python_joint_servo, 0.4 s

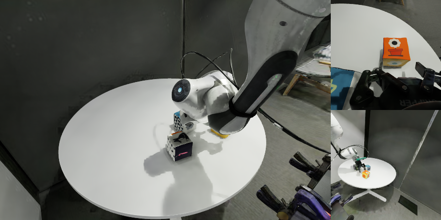R joints 40 39 -24 -117 -38 135 -45, 551 29 72, 7 -68 -73, -99 -13 3, 88. Camera 197 529 549, 69 -45 -56, -57 -82 -5
arm.servo_j([0.701, 0.686, -0.417, -2.033, -0.658, 2.352, -0.784])
arm.gripper.move(0.088)

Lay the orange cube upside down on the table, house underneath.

arm.servo_j([0.725, 0.687, -0.438, -2.031, -0.671, 2.323, -0.742])
